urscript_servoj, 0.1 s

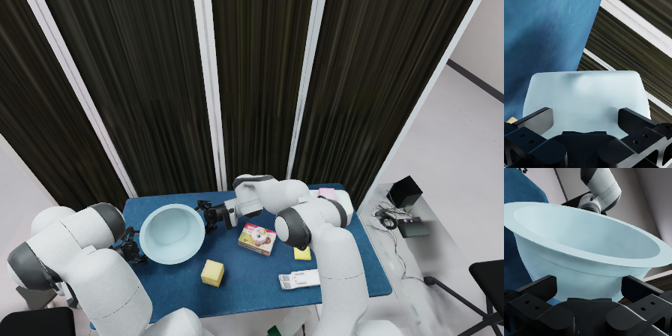R joints 12 52 17 -94 84 106 104, 504 255 131, -31 95 -6, 35 17 92, 85. L joints 35 30 19 -133 -78 84 -6, 420 415 127, 61 -78 -12, 51 28 81, 85. Camera -111 20 1106, 69 -2 -72, -1 -100 2
servoj([0.2086, 0.9078, 0.3008, -1.6332, 1.4618, 1.8510, 1.8118]) # right
rq_move(0) # right
servoj([0.6195, 0.5308, 0.3250, -2.3179, -1.3646, 1.4620, -0.1015]) # left
rq_move(0) # left

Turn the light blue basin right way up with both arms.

servoj([0.2566, 0.8250, 0.3187, -1.7302, 1.4981, 1.9504, 2.0522]) # right
servoj([0.5424, 0.4340, 0.3324, -2.4118, -1.3743, 1.5933, -0.3663]) # left
rq_move(1) # left
